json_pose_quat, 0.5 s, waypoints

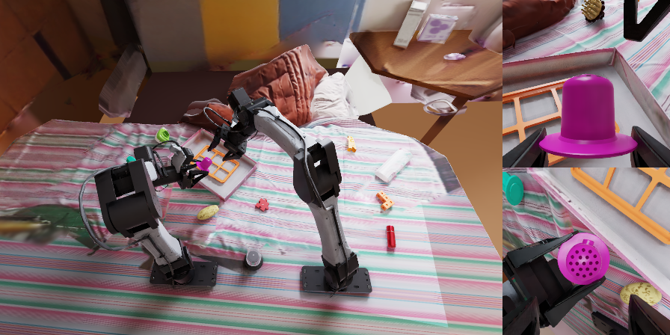R 353 148 162, -13 68 -73, -16 -74 -66, 59. L 330 212 102, 51 -78 -37, -81 -57 9, 56. Camera -160 4 842, 56 4 -83, 4 -100 -2
{"right": {"position": [0.353, 0.148, 0.162], "rotation": [0.359, -0.927, 0.054, 0.089], "gripper": 0.059}, "left": {"position": [0.330, 0.212, 0.102], "rotation": [0.291, 0.745, -0.357, 0.482], "gripper": 0.056}}

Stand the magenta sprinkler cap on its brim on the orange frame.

{"right": {"position": [0.354, 0.177, 0.132], "rotation": [0.359, -0.928, 0.053, 0.085]}, "left": {"position": [0.331, 0.214, 0.102], "rotation": [0.289, 0.746, -0.358, 0.482], "gripper": 0.040}}
